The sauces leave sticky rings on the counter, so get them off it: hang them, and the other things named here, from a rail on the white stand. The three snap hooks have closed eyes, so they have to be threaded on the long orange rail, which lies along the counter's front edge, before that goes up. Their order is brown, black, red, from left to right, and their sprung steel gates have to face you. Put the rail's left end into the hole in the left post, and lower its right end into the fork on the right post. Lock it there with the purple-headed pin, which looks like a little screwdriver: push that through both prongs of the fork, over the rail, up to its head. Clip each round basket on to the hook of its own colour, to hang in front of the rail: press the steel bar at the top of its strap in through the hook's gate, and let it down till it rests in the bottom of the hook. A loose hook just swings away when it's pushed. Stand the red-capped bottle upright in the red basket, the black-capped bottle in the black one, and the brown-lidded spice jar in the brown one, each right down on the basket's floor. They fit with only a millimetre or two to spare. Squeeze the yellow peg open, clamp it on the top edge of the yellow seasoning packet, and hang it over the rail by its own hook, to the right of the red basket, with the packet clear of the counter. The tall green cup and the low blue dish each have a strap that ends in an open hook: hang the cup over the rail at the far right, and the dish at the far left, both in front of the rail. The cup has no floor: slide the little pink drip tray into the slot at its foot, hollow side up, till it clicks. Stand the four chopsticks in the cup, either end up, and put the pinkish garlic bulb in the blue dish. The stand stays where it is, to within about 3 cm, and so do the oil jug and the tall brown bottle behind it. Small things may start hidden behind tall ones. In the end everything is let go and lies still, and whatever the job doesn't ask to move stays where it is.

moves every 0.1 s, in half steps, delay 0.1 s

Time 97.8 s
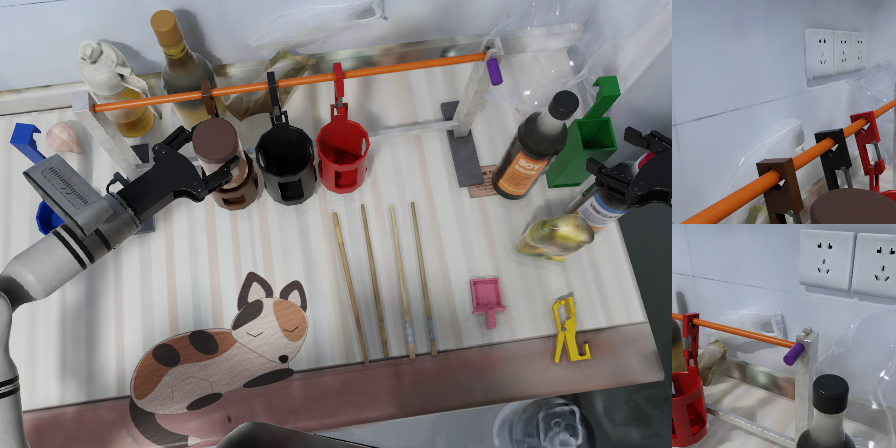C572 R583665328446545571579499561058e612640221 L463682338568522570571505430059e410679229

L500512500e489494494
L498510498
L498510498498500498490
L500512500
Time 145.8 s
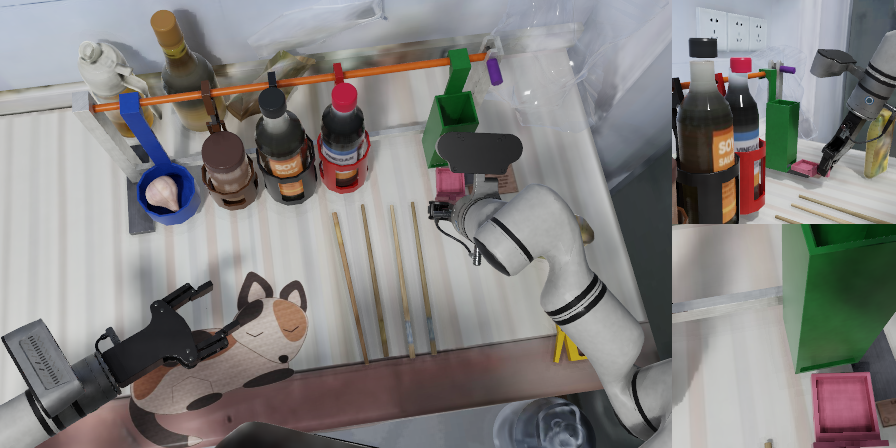C572 R545716330500590543600500499009e580650256 L466687285578526556559495420054e404655187

R496500513
R493500507500498500493
R488500502500494500493
R494500503500488500493
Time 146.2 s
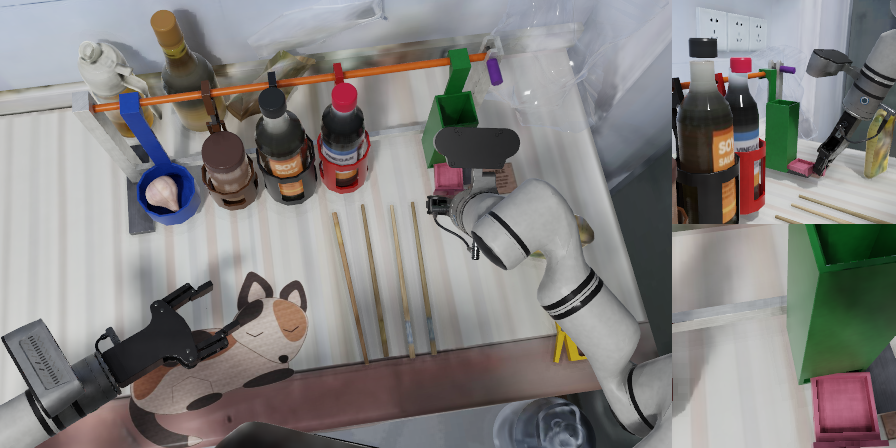C572 R545717331500590543600500501009e579649256 L466687285578526556559495420054e404655187

R503500508500484502493
R509500507500490502493
R513500506500490500493
R509500507500484500493
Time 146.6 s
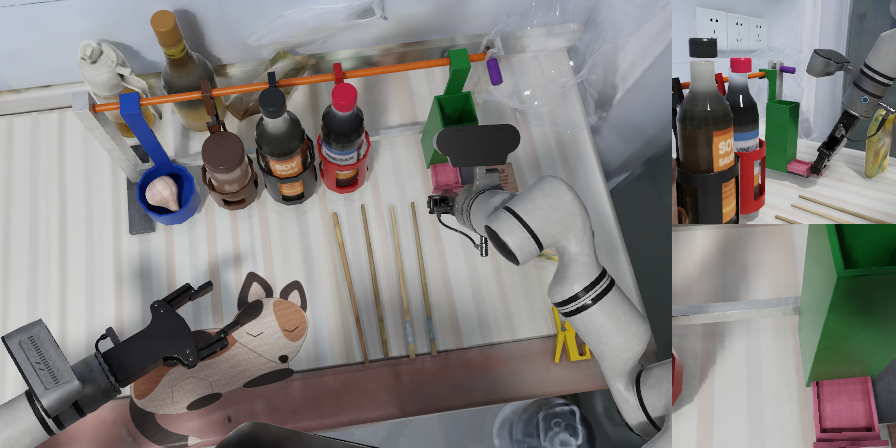C572 R545717332495590543599500512009e580649256 L466687285578526556559495420054e404655187

R508500511500492500493
R504500514
R496500513
R494500511
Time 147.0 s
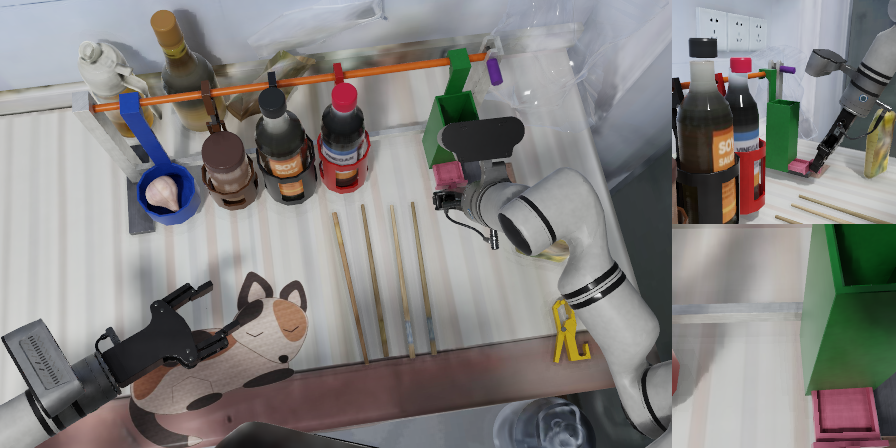C572 R546717335494590542599500515009e581648256 L466687285578526556559495420054e404655187

R494500513
R494498511
R494500511
R494500513
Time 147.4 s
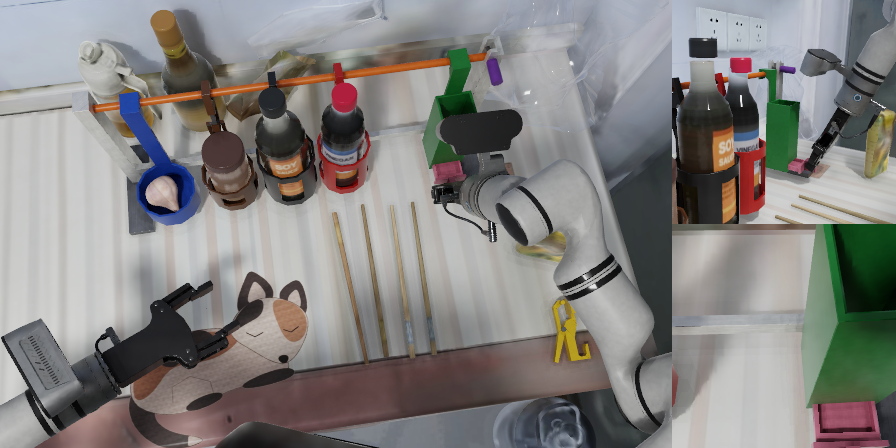C572 R546717337494590542599500515009e579647258 L466687285578526556559495420054e404655187

R494500513
R494500511
R494500513
R494500511
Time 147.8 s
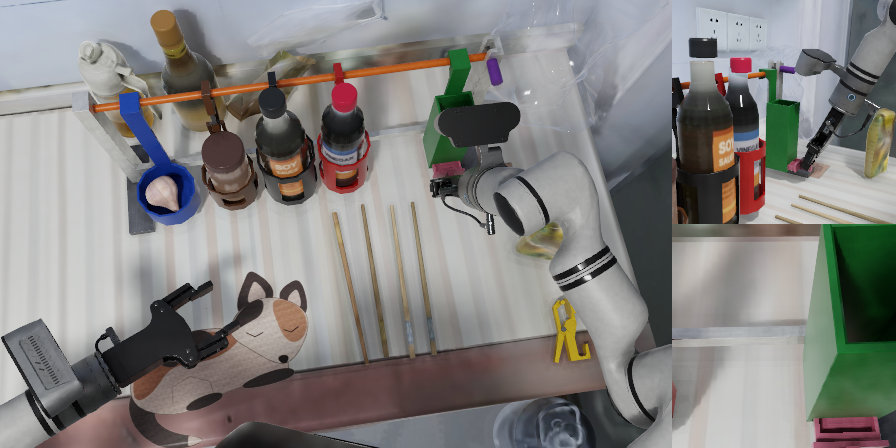C572 R546717340494590542599500515009e577646259 L466687285578526556559495420054e404655187

R494500511
R494500511
R493500509
R493500507
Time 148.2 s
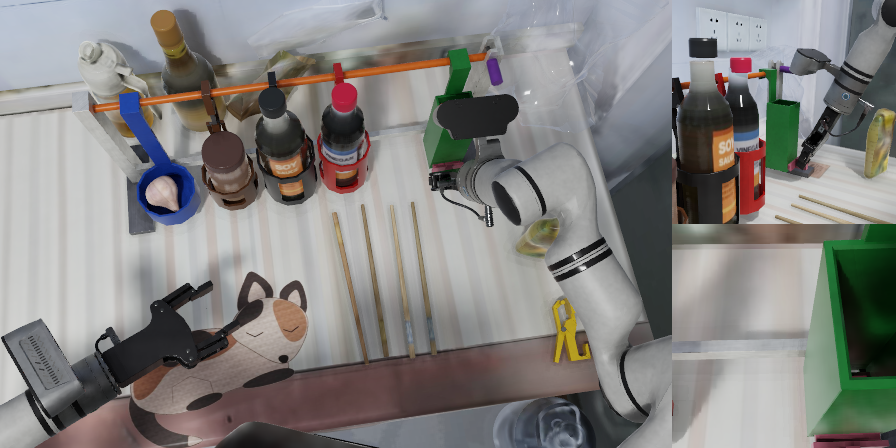C572 R545717342494590542599500515009e575645260 L466687285578526556559495420054e404655187

R495500507
R495500507
R494500503
R500500500
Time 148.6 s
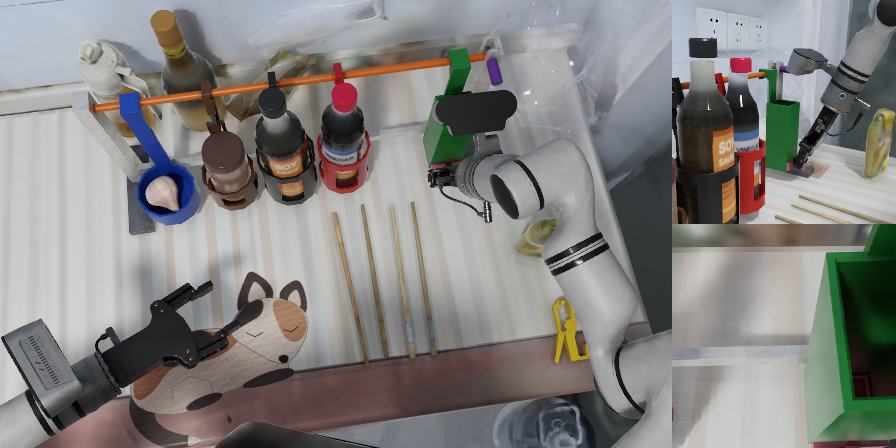C572 R545717343494591542599500515009e574645261 L466687285578526556559495420054e404655187

hold
hold
hold
hold
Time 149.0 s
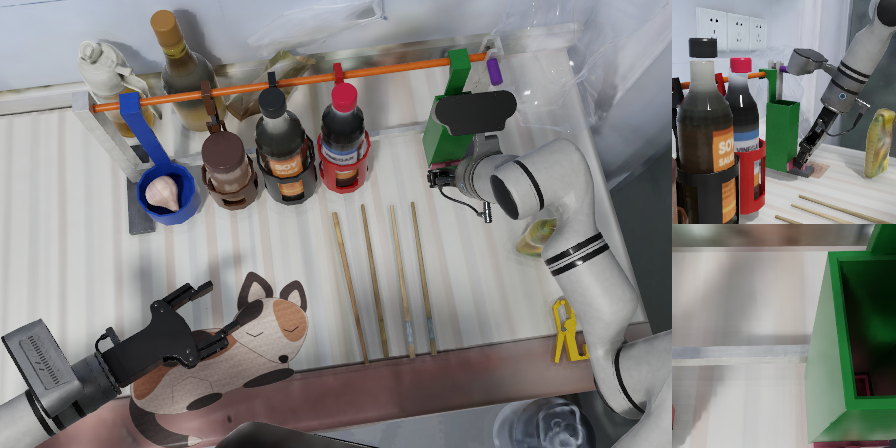C572 R545717343493590542599500515009e574645261 L466687285578526556559495420054e403656188

R500500500500500500519 L523506507500504502500
R500500500500500500519 L546510513500508502500
R500500500500500500515 L578514523500514502500
L600520531500518502500
R502476488 L614520533505520503500e502572595
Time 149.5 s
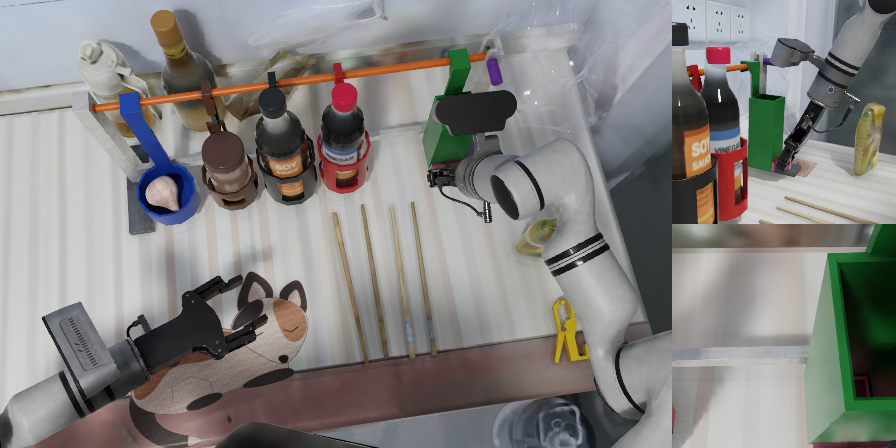C572 R545717343493590542599500515026e576644260 L481691289583528549552495415054e402662198

R505450477 L617522535505520503500e520576604
R520422457504500499537 L619522537503520504500
R533406438506500501537 L621520538503522504500
R555408425513498504525 L621518536505522503500
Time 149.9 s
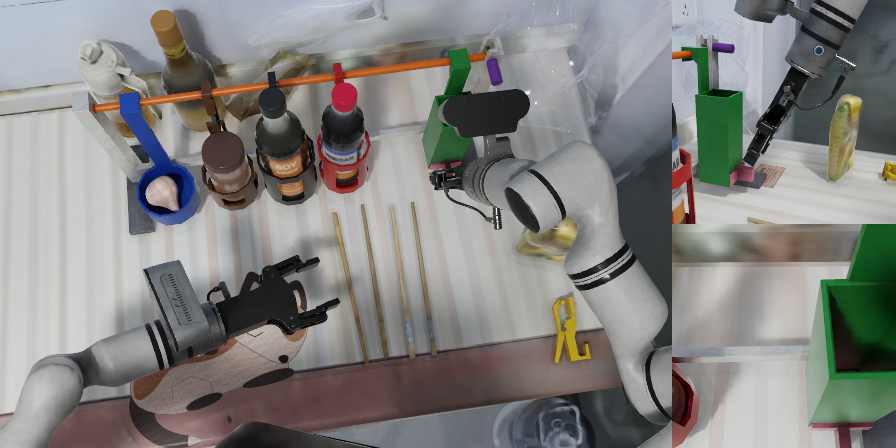C572 R546702335491589545599501517056e585642255 L504697296588531537540497408054e405674219

R569416419519496505507 L620520534505522503500e560538618
R587442406521494505500 L622520532502522502500
R592458401523492507500 L624520530500522502500
R591490391524492509500 L624520530500522502500
